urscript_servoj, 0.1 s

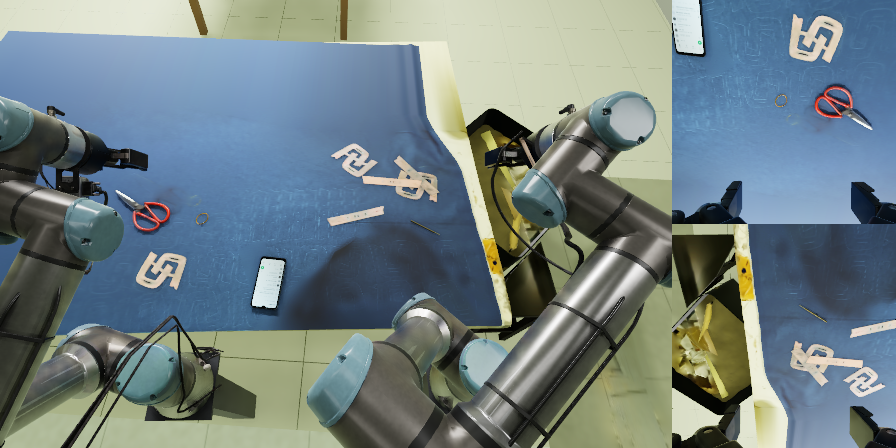R joints 45 -126 110 -94 -70 -41, 375 -407 419, 46 1 -89, 0 100 2, 88. L joints 72 -125 111 -103 -82 -15, 379 401 421, 46 -1 -89, 2 100 0, 88. Camera -120 -37 1059, 49 0 -87, -1 -100 0
servoj([0.7914, -2.1989, 1.9274, -1.6446, -1.2262, -0.7118]) # right
rq_move(0) # right
servoj([1.2502, -2.1873, 1.9458, -1.7952, -1.4369, -0.2645]) # left
rq_move(0) # left

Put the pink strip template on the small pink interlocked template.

servoj([1.2274, -2.1495, 1.9348, -1.8078, -1.4378, -0.2478]) # left
